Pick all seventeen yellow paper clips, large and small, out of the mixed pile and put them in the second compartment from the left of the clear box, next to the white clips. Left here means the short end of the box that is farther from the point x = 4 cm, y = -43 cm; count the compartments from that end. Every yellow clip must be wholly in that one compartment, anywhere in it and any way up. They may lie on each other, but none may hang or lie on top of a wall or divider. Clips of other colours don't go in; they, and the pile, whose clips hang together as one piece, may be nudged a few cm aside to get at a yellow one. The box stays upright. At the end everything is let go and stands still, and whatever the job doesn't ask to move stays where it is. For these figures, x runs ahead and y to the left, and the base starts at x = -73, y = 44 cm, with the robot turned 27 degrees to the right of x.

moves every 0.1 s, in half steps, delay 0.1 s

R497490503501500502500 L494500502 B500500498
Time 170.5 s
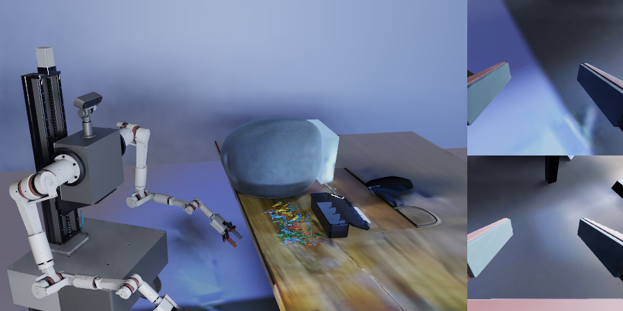C520 R467815608572567480473499404079e324774644 L511823796572565475468499405078e372777850 E500523

R499472515503500503500 L486504502501500502500
R497468516503500503500 L485504505501500504500
R499466517503498503500 L485504505
R499466517503498503500 L487504504503500503500
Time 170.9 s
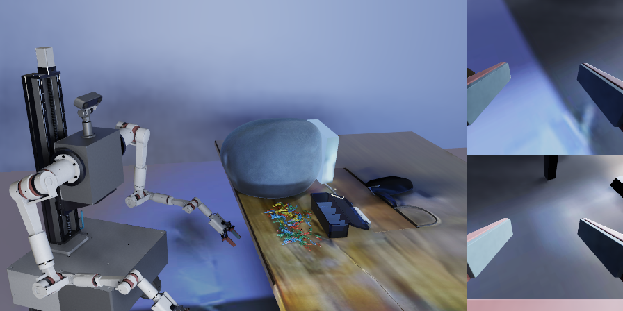C520 R464812608569570480473499404079e325774644 L509823797572565475469498405078e370777850 E500523

R499464517503500503500 L485504505
R499466515503500503500 L486502502
R499468517503500503500 L484504503501502504500
R502478514 L488504502
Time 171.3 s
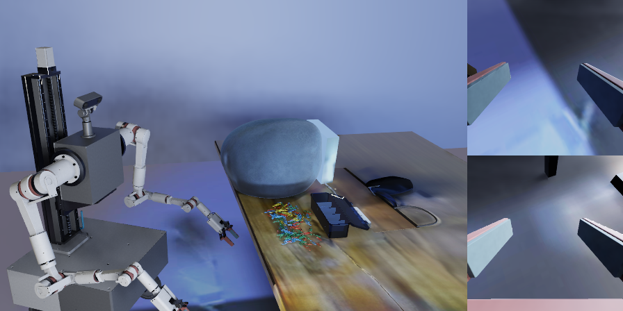C520 R462806609565573481473499404079e328773643 L506823798570567476469498405078e368777851 E500523

R502476514503498501500 L490502503
R497470518503498503500 L486504502
R499466517501500502500 L484504503503500503500
R499468517501500504500 L485504505
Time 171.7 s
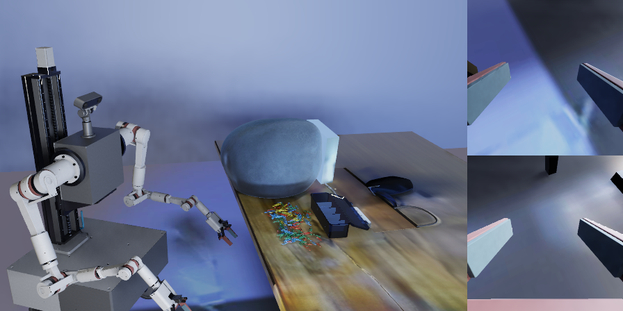C520 R461802610563576481472499404079e331773643 L504823800570568476469498405078e367776853 E500523

R499466517503498503500 L486504502
R499464515503498503500 L484506503501500504500
R497468516503500503500 L485504505
R499466515503500503500 L487502504
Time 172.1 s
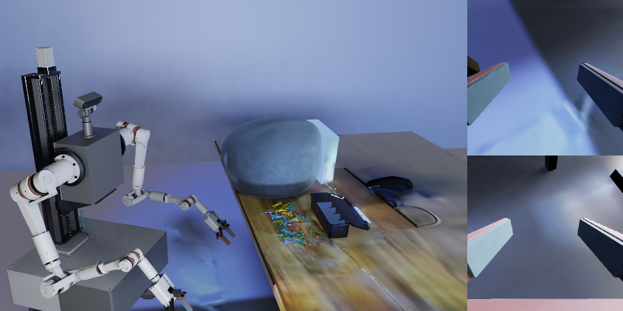C520 R459797612559579482472499404079e334772642 L501823801568569477469498405078e366776853 E500523

R502478514 L490504501
R504478513 L490504501503500503500
R497472516503498503500 L487504504
R497468518504498505500 L484502503501502502500
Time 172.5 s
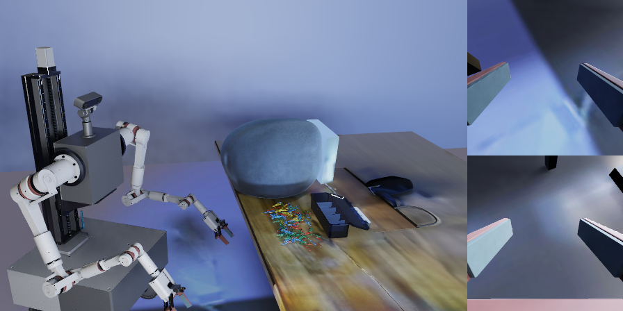C520 R458793613558580483472499404079e337771641 L499823802568570477470498405078e364776854 E500523

R499466515501500504500 L483504506501502504500
R499468515501500504500 L485504505
R499466517 L486502502503500503500
R497466516503498501500 L485504505
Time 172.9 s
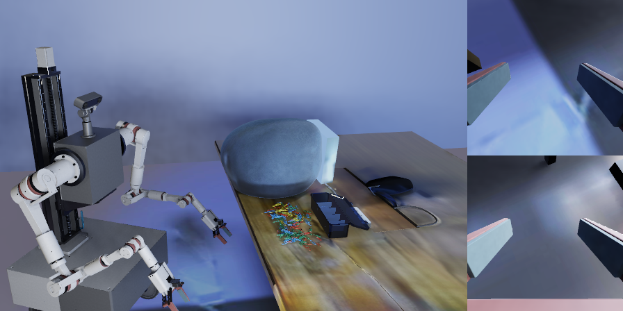C520 R456787614553583484471499404079e342768640 L496823803566571477469498405078e363776856 E500523

R497468516504500505500 L487502504
R499468515504500505500 L485504505501500504500
R499468515 L484504503
R497468516501498504500 L485502505
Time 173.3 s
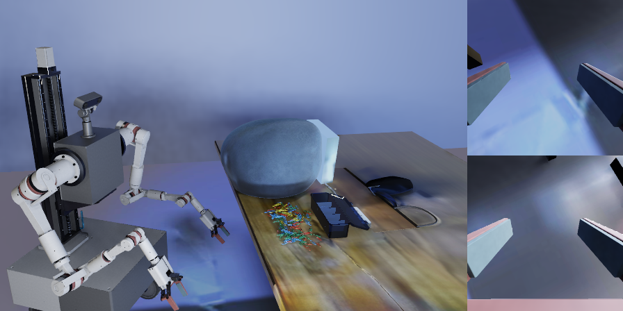C520 R454781615549586485471500404079e347766639 L493823804565573478469498405078e361776857 E500523

R497468516 L483504506501500504500
R499468515503500503500 L485504505
R497468516504500505500 L487502504
R497466516 L485504505503502503500
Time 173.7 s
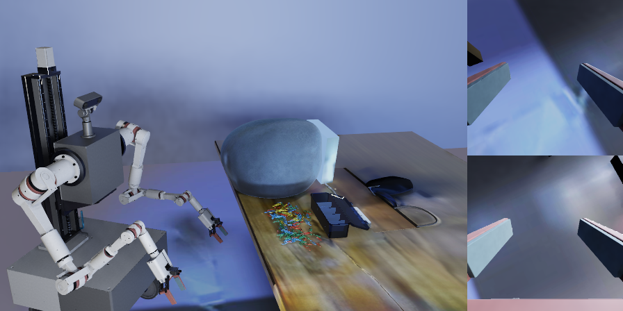C520 R452776616546588486471500404079e352764638 L491823805564574478469498405078e360775857 E500523

R499468515501498502500 L485504505e500498513
R497470516502498506500 L487500504
R497468516 L483502506501500504500
R498468513501500504500 L483504506
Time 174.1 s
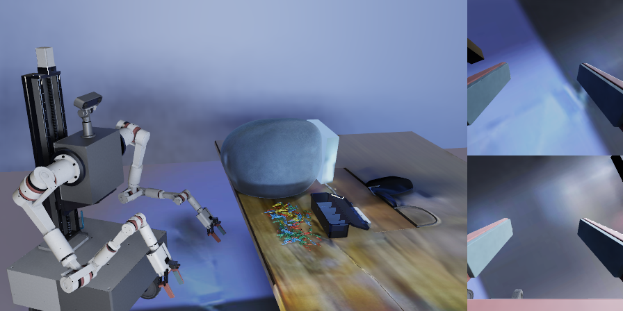C520 R450770618542590487471500404079e358760636 L488822807562575478469499405078e358775860 E500523

R496470514502500506500 L487502504503500503500
R499466515503498503500 L485502505
R497470516503498503500 L484502503
R496470514501500502500 L484504503501500504500
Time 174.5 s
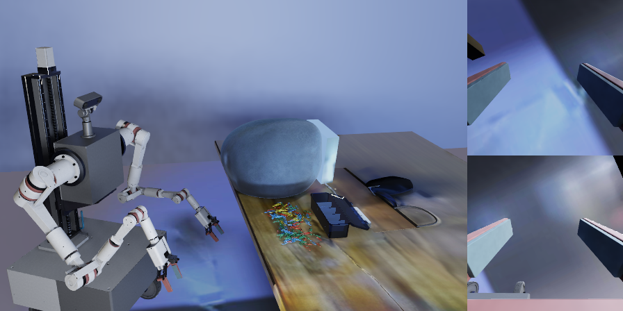C520 R448765619538592488471500404079e362757635 L485822808561576479469499405078e357775860 E500523

R496470514501500504500 L485504505
R496470514501498504500 L487502504
R498468513501498504500 L485504505501500504500
R496468514501500504500 L483502506
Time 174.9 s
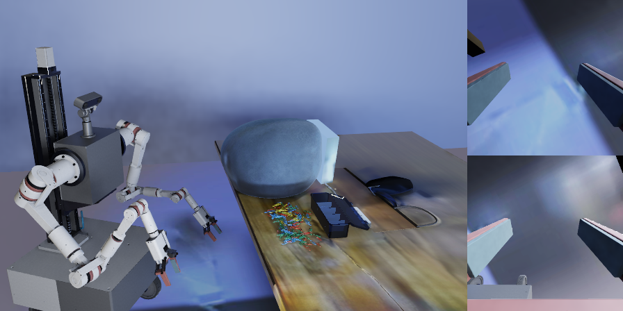C520 R446759621534594490470500404079e368752634 L482822809560578480469499405078e355774861 E500523

R496468514501500504500 L485500505
R496470514501498504500 L485504505503500503500
R496470514501498504500 L485504505
R495470512501500504500 L487500504501500504500
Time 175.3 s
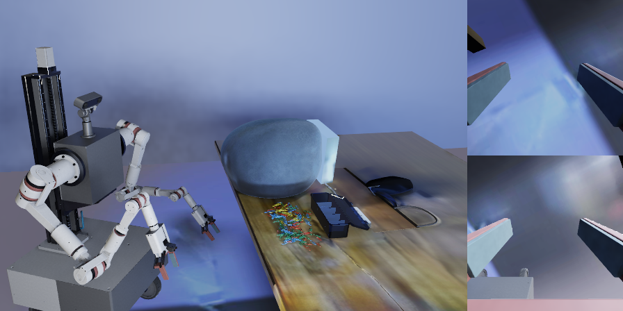C520 R444753622530595491470500405079e373748633 L479822810558579480469499405078e353774862 E500523

R495470512501500504500 L485502505
R496470514501498504500 L487502504
R496470514501498504500 L483502506501502504500
R495472512501500504500 L483502506
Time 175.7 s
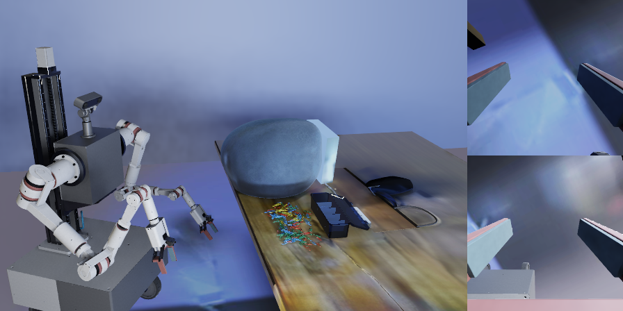C520 R442747623525596492470500405079e377743632 L476822811557580480469498405078e352773863 E500523

R495472512501500504500 L487500504
R495470512501498504500 L485502505503500503500
R495470512501498504500 L485502505
R494468513501500504500 L485498505
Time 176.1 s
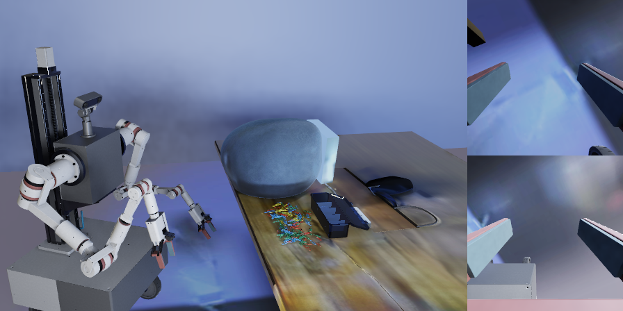C520 R440742625521598493470500405079e380738632 L473821813555581481469499405078e351772865 E500523

R495468512501500504500 L483502507501500504500
R495468512501498504500 L485500505e497480509
R495468512501498504500e515472514 L485498505503500503500
R495470512501500504500e513470515 L485500505
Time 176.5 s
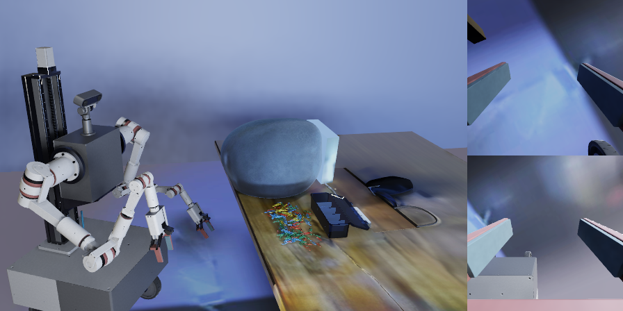C520 R439737626517598495469500405079e383732632 L470821814554582481469499405078e349769866 E500523

R494468514501500504500 L485496505
R495468512501498504500 L483500506501500504500
R495466512501498504500 L483498506
R494468513501500504500 L485498507501500504500
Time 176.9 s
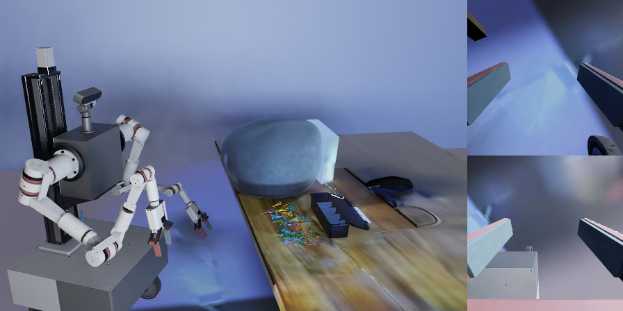C520 R437732627513599496469500405079e385727633 L468820815553583482469499405078e347766867 E500523

R495470510501500504500 L485498507
R495470510501498504500 L485496505
R495470510501498504500 L483500506503500503500
R497468509499500504500 L483498506
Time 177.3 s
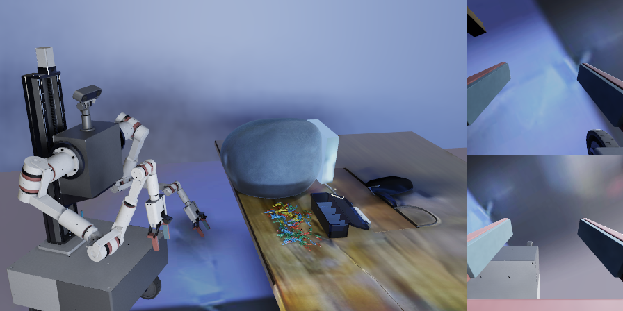C520 R435726629509600498469501405079e388721633 L465820816551584482469499405078e345762868 E500523

R497466509500500506500 L485496505501500504500
R495466512502498506500 L483498506
R495468510501498504500e513470513 L485498505
R497470509501500504500e514472512 L483500506501500504500
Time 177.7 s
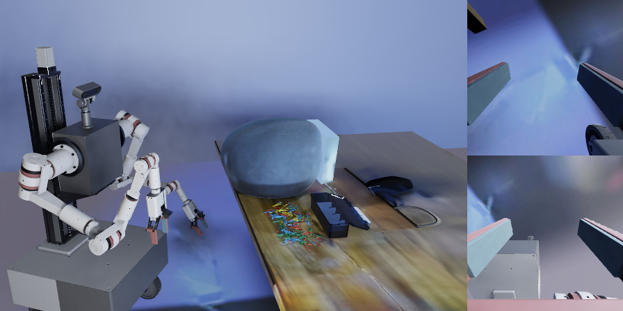C520 R433720630503600499469500405079e390714633 L462819817550585483469499405078e343758869 E500523

R497468511501500504500 L483496507
R499468509 L485498505501500504500
R498468507 L485498505
R498468507 L485496507
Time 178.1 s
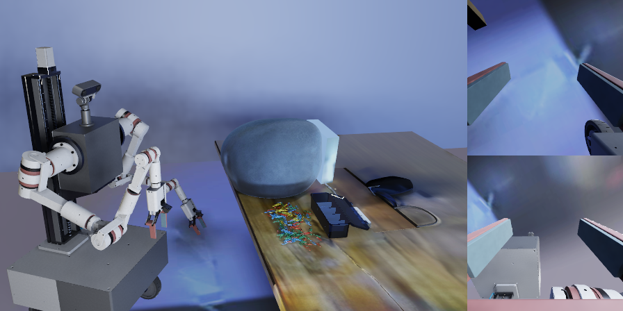C520 R432714631501600500469500405079e392709634 L459818819548586483469499405078e341755870 E500523

R500468506 L483498507503500503500
R500466506 L483496506
R498466507500498500500 L484496503501502504500
R498468507 L485498505e498480513
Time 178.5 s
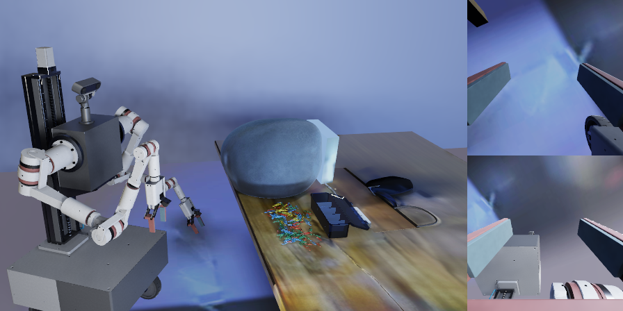C520 R432708631500600500469500405079e393704633 L456817820547587484469499405078e339752871 E500523

R498468507 L485496507
R500468506 L483496507503500503500
R502468506 L483496506
R502466506 L485494505501500504500
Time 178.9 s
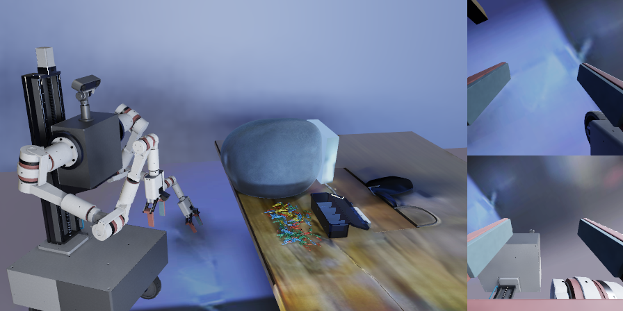C520 R431703632500600500469500405079e394700633 L454816821545588484469499405078e338748872 E500523

R503468516e510470539 L483498506
R502466506e505466522 L485494507
R502466508 L483494506501500504500
R501466504 L483494506
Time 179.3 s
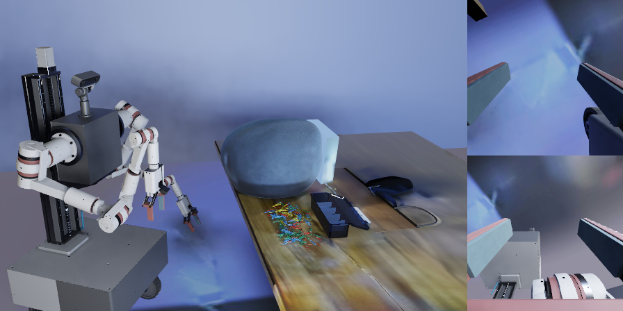C520 R431696632499600500469500405079e396693642 L451815822544589484469499405078e336742873 E500523

R501468504 L485496505503500503500
R501466504 L483496506
R502466506 L483494506501500504500
R502466506 L481492506
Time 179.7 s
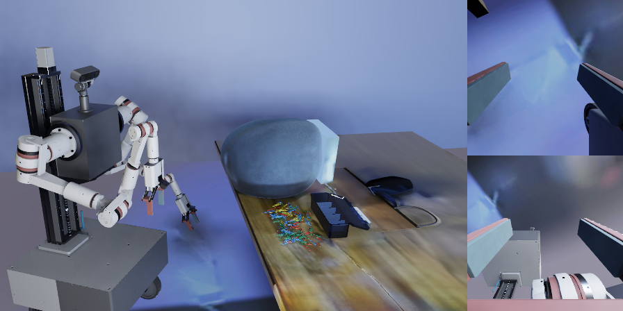C520 R431691632499600500469500405079e396688642 L448814824542590486469500405078e335736873 E500523

R501468502 L485492505
R501466504 L483494506501500504500
R501468504e503466516 L483494506
R501468502e503466516 L483494507501500504500
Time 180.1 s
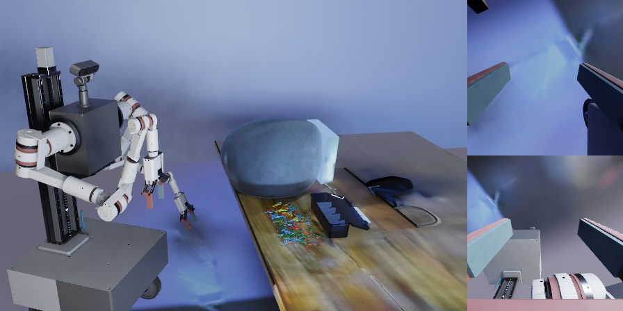C520 R431684632500600500469500405079e396682642 L445813825541590486469499405078e334729873 E500523

R502466506 L483494507
R501466504 L485492505503500503500
R501468502 L483494506
R501468502 L482492504e499464509
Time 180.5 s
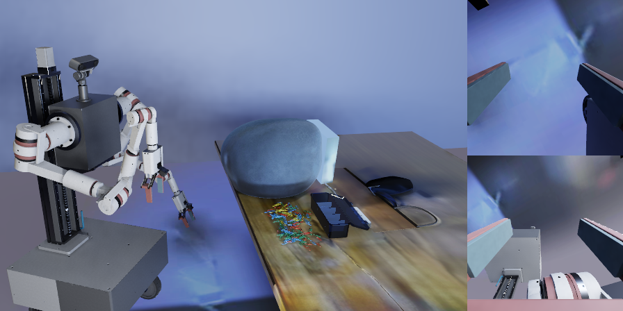C520 R431679632500600500469500405079e397676644 L442811827539591487469499405078e333723874 E500523

R501468502 L481492506501500504500e501464508
R501468502 L483492506
R501468502 L485492505501500504500
R501468502e502466514 L483494506
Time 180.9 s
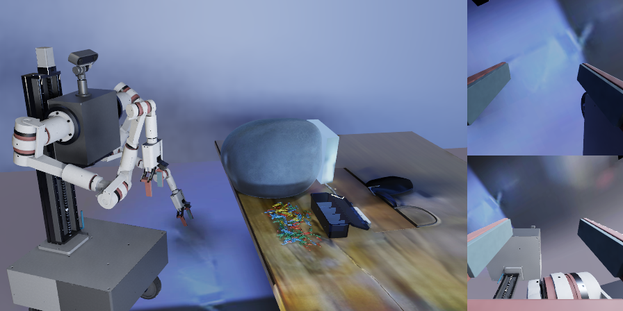C520 R431673632500600500469500405079e397670644 L440810827538592487470499405078e332717874 E500523

R501468502e503466516 L485492505503502503500
R501468504 L481490506
R501470502 L485490505
R500470500 L483492506501500504500
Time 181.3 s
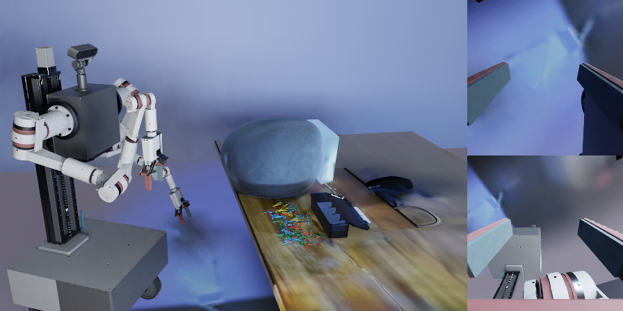C520 R431667632500600500469500405079e397663646 L437808829536593488470499405078e331710874 E500523

R500468500 L483492506
R501466502 L483490506501500504500
R501468502 L483490506
R500468500 L485490505
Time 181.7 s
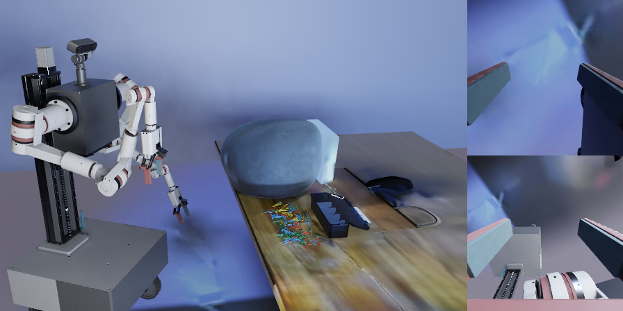C520 R431661632500600500469500405079e397658646 L434806830534593488470499405078e331704875 E500523

R500470500 L483492506503502503500
R500482500 L487496504
R500484500e502480514 L490494501
R500480500e502476514 L488494502501500502500
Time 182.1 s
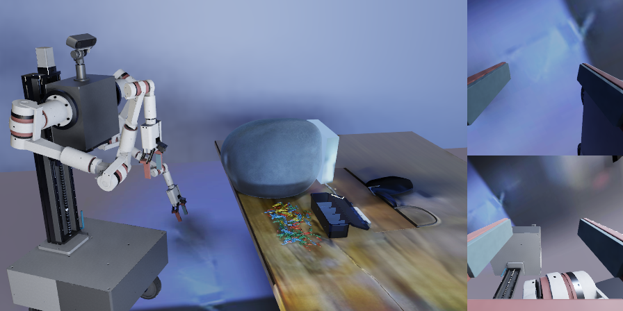C520 R431656632500600500469500405079e397653646 L432805832533594489470500405078e330699875 E500523

R501476504 L487492504
R501480502 L489494504
R500482500 L488496502501500504500
R500484500 L489496504
